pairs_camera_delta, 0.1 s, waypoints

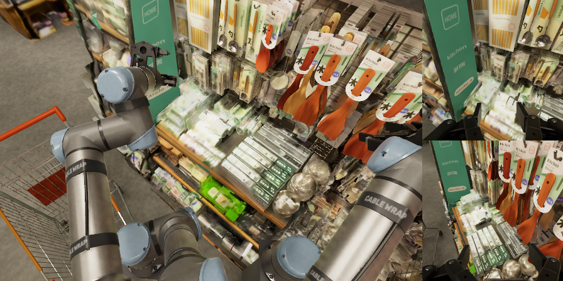R 412 -25 614, -31 -23 92, 92 -29 24, 88. L -159 -210 805, 15 -29 94, 98 16 -11, 55. Camera 1884, 1 -55 -84

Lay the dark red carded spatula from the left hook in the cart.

R: position x=+12 y=+8 z=-19 rotation rx=+2.4 ry=-1.8 rz=-1.8 | L: position x=+17 y=-14 z=+8 rotation rx=+3.3 ry=+1.0 rz=+0.5 grip=-4
